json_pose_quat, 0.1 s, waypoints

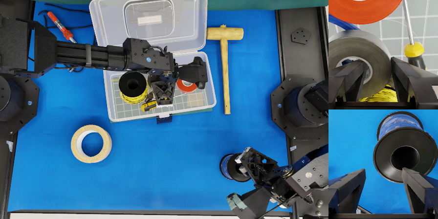R -204 -259 120, 0 -1 -100, 72 70 -1, 41. L 53 -9 30, 0 2 -100, -99 -11 0, 25. Camera -168 10 793, 20 -4 -98, 2 -100 5
{"right": {"position": [-0.204, -0.259, 0.120], "rotation": [0.000, 0.388, 0.922, -0.003], "gripper": 0.041}, "left": {"position": [0.053, -0.009, 0.030], "rotation": [0.009, -0.745, 0.667, 0.007], "gripper": 0.025}}

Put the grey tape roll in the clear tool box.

{"right": {"position": [-0.204, -0.258, 0.120], "rotation": [-0.002, 0.389, 0.921, 0.004]}, "left": {"position": [0.057, -0.011, 0.037], "rotation": [0.004, -0.747, 0.665, -0.002], "gripper": 0.000}}
